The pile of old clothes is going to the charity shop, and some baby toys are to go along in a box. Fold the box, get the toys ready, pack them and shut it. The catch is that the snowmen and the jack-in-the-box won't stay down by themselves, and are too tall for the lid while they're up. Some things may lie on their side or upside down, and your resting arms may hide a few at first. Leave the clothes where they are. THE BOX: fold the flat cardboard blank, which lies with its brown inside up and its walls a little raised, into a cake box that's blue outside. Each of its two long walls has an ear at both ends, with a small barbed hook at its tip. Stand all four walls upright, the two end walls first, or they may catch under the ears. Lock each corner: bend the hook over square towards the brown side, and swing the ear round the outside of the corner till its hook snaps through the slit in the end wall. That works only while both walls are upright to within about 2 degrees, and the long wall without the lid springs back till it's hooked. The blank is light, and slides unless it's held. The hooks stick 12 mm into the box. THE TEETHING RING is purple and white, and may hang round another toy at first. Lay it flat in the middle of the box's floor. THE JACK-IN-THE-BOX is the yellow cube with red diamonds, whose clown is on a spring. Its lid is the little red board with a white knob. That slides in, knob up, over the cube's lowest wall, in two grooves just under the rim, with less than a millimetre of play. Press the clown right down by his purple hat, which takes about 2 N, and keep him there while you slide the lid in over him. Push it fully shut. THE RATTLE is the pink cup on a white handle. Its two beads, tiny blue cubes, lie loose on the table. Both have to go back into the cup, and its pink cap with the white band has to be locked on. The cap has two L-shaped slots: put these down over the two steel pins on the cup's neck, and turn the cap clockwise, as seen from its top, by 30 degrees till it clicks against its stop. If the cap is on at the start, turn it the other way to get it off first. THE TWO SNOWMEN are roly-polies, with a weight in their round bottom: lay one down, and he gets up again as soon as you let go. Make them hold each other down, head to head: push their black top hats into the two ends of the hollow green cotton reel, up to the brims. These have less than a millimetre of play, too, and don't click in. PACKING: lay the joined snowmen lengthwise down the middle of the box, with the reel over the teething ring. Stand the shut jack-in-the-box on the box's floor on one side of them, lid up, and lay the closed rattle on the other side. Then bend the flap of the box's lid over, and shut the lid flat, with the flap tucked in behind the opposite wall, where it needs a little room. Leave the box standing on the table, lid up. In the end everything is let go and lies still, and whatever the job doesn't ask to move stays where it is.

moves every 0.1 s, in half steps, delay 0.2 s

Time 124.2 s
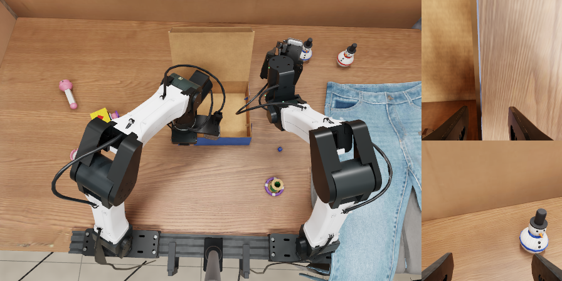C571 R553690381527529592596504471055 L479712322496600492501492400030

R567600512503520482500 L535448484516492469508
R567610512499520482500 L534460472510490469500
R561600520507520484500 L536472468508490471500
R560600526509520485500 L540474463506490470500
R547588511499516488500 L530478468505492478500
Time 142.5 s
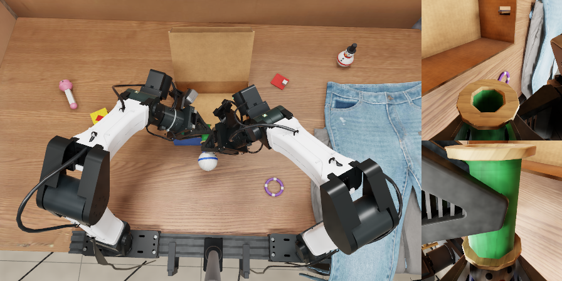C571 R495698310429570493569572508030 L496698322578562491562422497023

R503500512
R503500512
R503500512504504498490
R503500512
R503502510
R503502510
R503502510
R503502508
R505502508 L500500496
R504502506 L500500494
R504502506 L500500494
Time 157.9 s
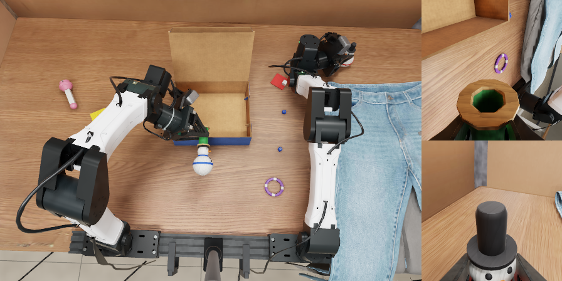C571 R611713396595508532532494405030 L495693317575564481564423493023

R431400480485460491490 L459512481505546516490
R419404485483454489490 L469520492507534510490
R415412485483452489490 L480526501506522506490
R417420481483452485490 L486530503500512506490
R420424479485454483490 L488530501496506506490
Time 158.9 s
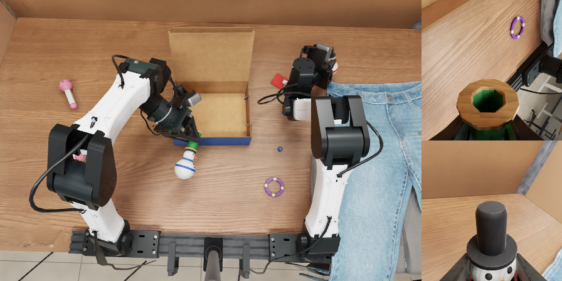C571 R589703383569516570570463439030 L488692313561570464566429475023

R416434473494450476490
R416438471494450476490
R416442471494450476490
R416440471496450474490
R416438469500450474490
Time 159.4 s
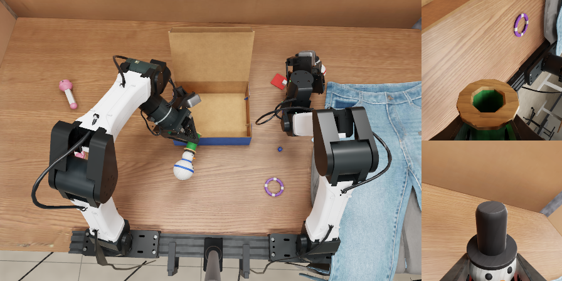C571 R576700378547520586579448468030 L488693313560570462567430476023

R414440468502448472490
R414442468504448472490
R414446466504448472490
R414446466504448474490
R413446464508448473490
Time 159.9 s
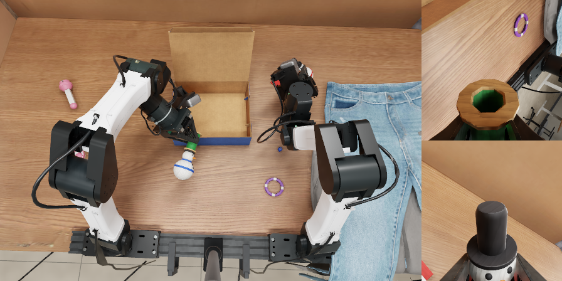C571 R562697372523521595576435496030 L488693313560570462567430476023

R413448462510448471490
R413452460512448471490
R413452460514448471490
R413448460516446473490
R413448458516446473490
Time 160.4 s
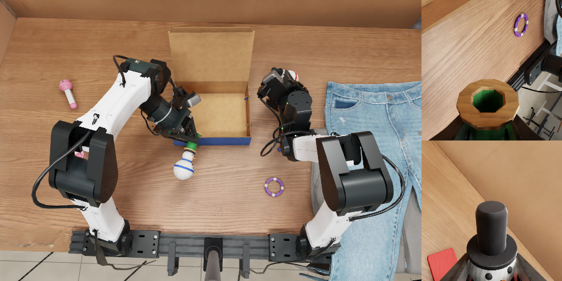C571 R549696366496523597563425520030 L488693313560570462567430476023

R413450456520446473490
R413456454520446473490
R413462452522446474490
R413458450522446474490
R415458449527446476490
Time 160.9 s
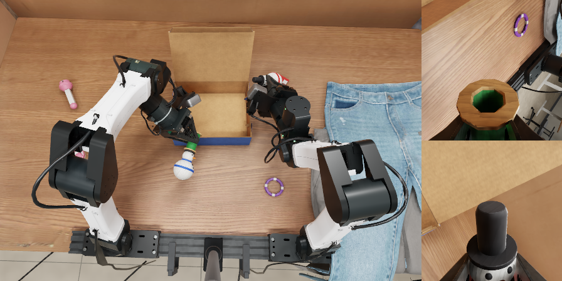C571 R534694359467522592539415535030 L488693313560570462567430476023

R415456449529446478490
R416462447529448478490
R416466445531448480490
R416468445533446480490
R418472445531446480490
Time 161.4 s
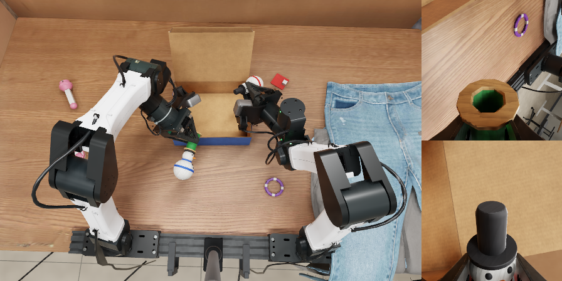C571 R521692353445520581519409536030 L488693313560570462567430476023

R418480445531448482490
R418482447533448484490
R419484451535448486490
R421484455537448488490
R440474470532462492490
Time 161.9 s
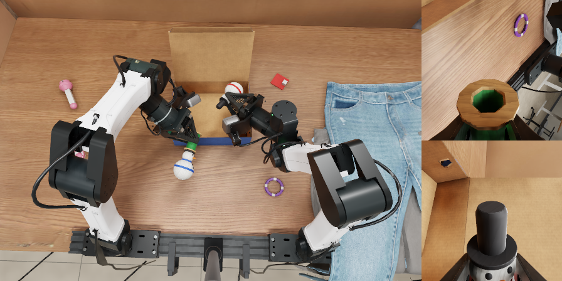C571 R507692345424518563499403526030 L488693313560570462567430476023

R446472469530464494490
R450470469530468496490
R450476469528468496490
R460476475522476499490
R470474476518484501490
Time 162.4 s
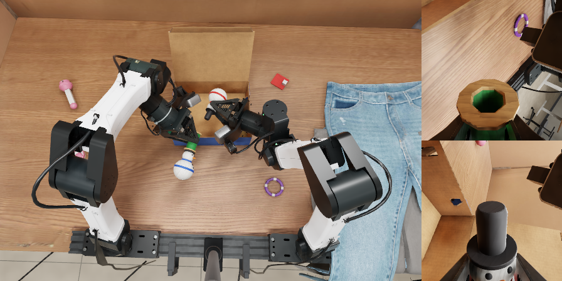C571 R498694339413516547489401513030 L488693313560570462567430476023

R476472477516490501490
R478474475514492501490
R482476473512494501490
R486476471510496501490
R490478471510498501490
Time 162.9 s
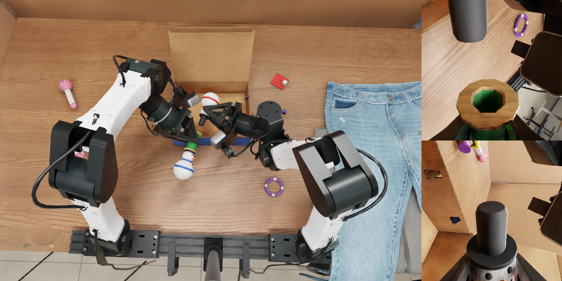C571 R493694336410515541487401508030 L488693313560570462567430476023

R492474470510498503490
R495468478512500503490
R495466484512500503490
R497466488512500503490
R497466490512500503490
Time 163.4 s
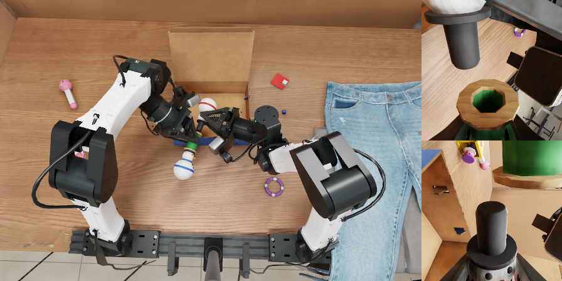C571 R492695332409516538486401508030 L488693313560570462567430476023

R497466490512500503490
R497466490512500503490
R497470492510500503490
R500484494506500502490
R500496496
hold
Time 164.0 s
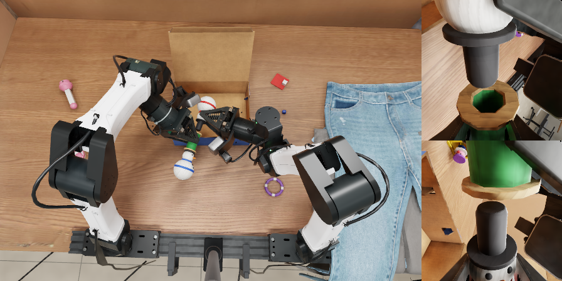C571 R491691331409512539488401503030 L488693313560570462567430476023

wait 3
R498496500502498500490
R496492500504496498490
R496492498
R496492496
R494494496
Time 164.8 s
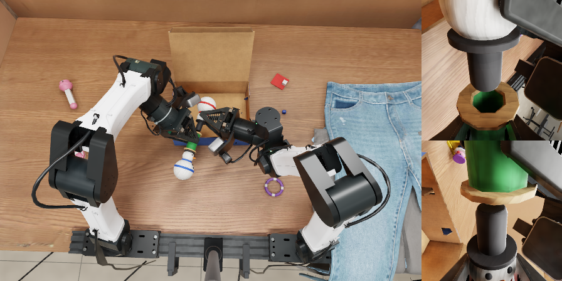C571 R492691331409513539487401502030 L488693313560570462567430476023

R494498494
R496500496
hold
hold
hold
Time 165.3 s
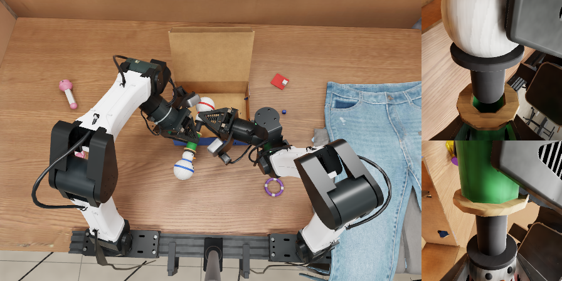C571 R491690330408513538487401501030 L488693313560570462567430476023

R498502494
R497502492
R497502490
R497500490
R497500490
R497500490
R497502490500502500490
R497502490
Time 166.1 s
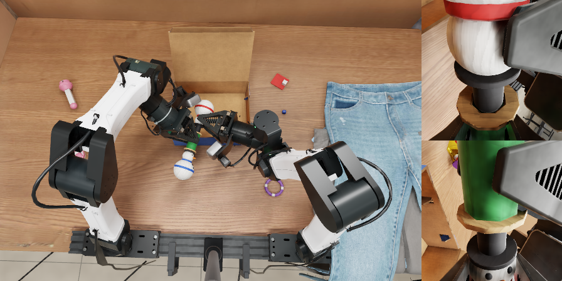C571 R490690328408513538486401501030 L488693313560570462567430476023

R498502494
hold
hold
hold
R502502502496500500490
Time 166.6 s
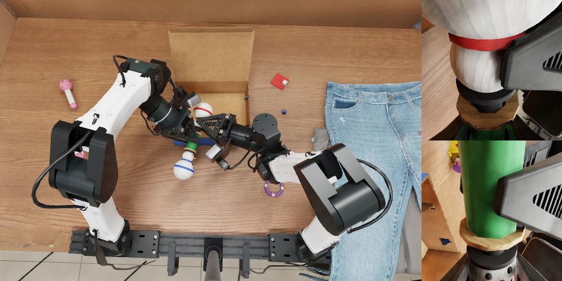C571 R489690326408513538486401500030 L488693313560570462567430476023

hold
R498502494
R497502488
R495502484
R495504482
R495504486
R495502486
R495502486
R495502486
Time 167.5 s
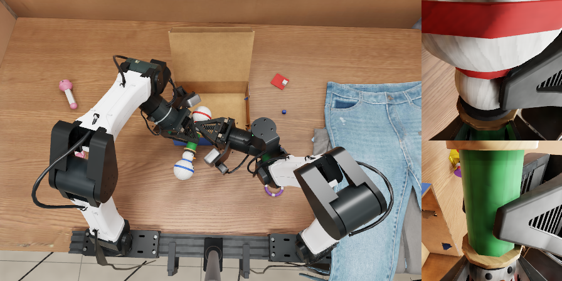C571 R488690323408513537486401501030 L488693313560570462567430476023

R495502488
R495504488496496502490
R495504488496494502490
R493504488496494502490
R493504488496494500490
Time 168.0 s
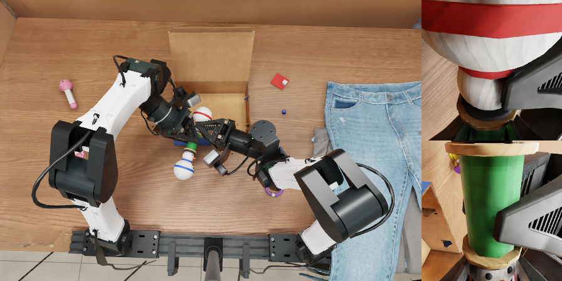C571 R489690323409513540486401501030 L488693313560570462567429476023

R493504488496494500490
R493504488496494500490
R495504490498494500490
R495504490498494500490
R495504490498494500490
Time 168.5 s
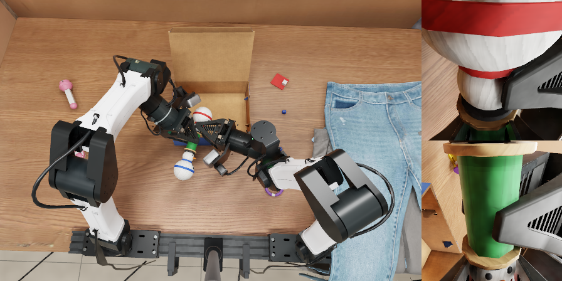C571 R489690323409513540486401502030 L488692313560570462567429476023

R495504490498494500490
R495504492
R495504492
R496504494
R498504494
R498504494
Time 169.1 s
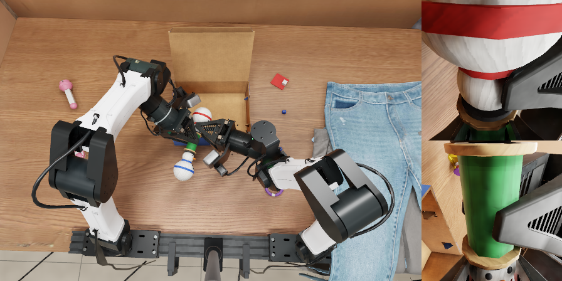C571 R488690323409513539487401502030 L488693312560570461567430476023

R498504494
R498504494
R498504494
R498502494
R498502496
R498502496
R498502496
R498502496
R498502496
R498502496
R498502496
R498502496
R498502496
R500502500
R500500506
R500500506
R500500506
R500500506500498500528
R500500506500498500528
R505498514502504500516
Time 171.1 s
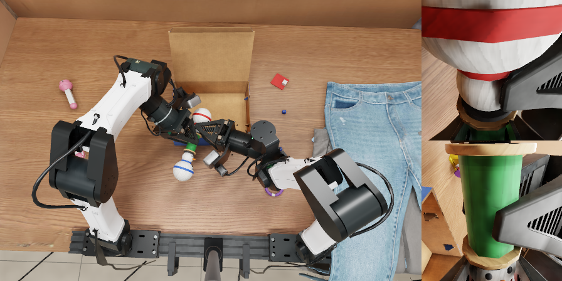C571 R488691322408514536487401503040 L488693312559571462567430476023

R503486512506504502500 L504498498
R503486512506504502500 L504498498
R503488512504504502500 L504498498
R503488512 L504498498
R503488512 L504498498
R501488512 L504498498
R501490512 L502498498
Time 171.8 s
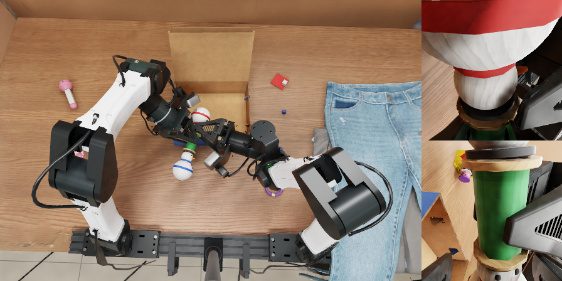C571 R488692322408515536486401504056 L487693313559571462568430476023

R524486500
R548486491 L502498498
R567488480
R576506467496504496500 L500500496
R576532471479514487523 L500500496
R573552475465524478523 L500500496
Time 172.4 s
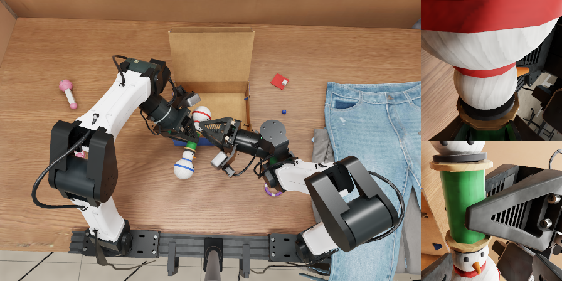C571 R493685320406509534490401498056 L488693313561570463567430476023

R567554480462530474510 L500500496
R569552485464536472500 L498500496
R574558493464540470500 L498500496
R576562497464544468500 L500500496
R578564499464544466500
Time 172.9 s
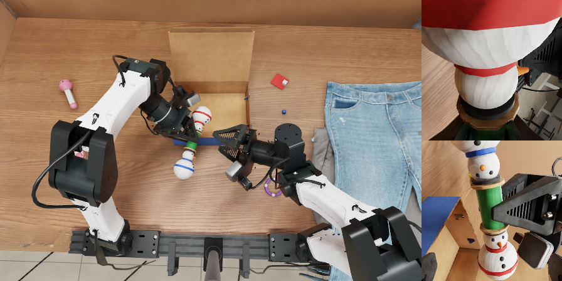C571 R503688310411529534478405522078 L488693313561570463567430476023

R578558501464544464500
R576550505466542464500
R575540509470542464500
R577542507470542464500
R578546503468542464500
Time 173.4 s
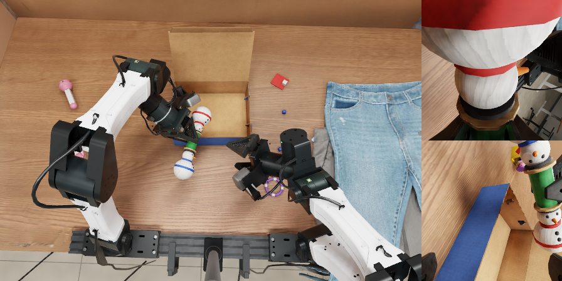C571 R513695304423554535467420551078 L488693313561570462567430476023

R580546501466542464500
R582546497463542462500
R582546495463540462500
R582546493463540460500
R583550489461540460500
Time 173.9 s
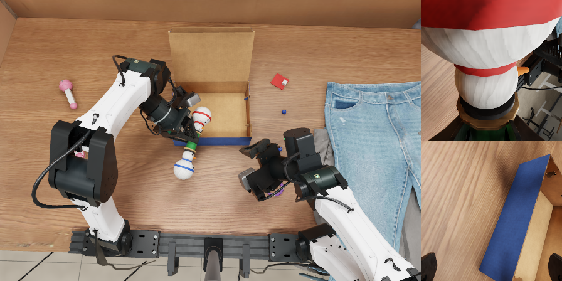C571 R522699300437572531464439570078 L488693313561570462567430476023

R585552484459540459500
R585552482459538459500
R585550480459538459500
R583546479461534460500
R577542479465532462500
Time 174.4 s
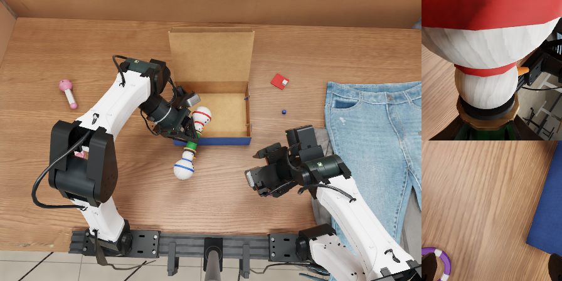C571 R532705296457588518469467589078 L488693313561570462567430476023

R571538481470528464500
R559532486478522469500
R555528486480520471500
R553528483478518473500
R553528481478518473500
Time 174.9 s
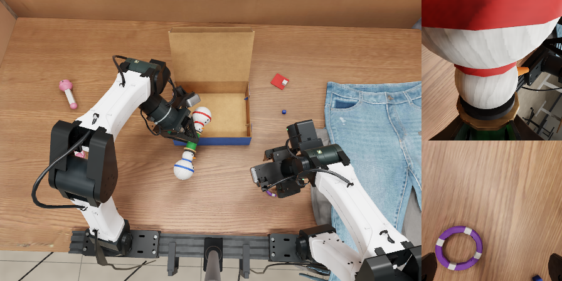C571 R538708294467594510476482595078 L488693313560570462567430476023

R553528481478516473500
R553526481478516473500
R555526480478516473500
R549524481482514475500
R543520483486512477500
